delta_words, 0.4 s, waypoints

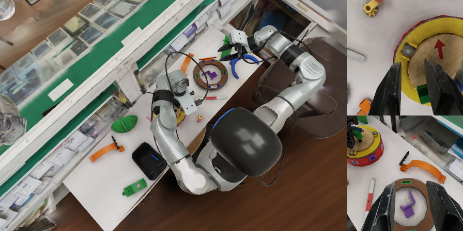R 179 723 417, -81 58 -7, -8 0 100, 31. L 31 826 247, 9 97 -23, -87 -3 -49, 22. Camera 919, 0 97 24, 100 0 0

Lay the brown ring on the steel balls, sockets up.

R right 0 tipaway 0 open 1 L right 3 up 4 away 1 tipright 1 close 1
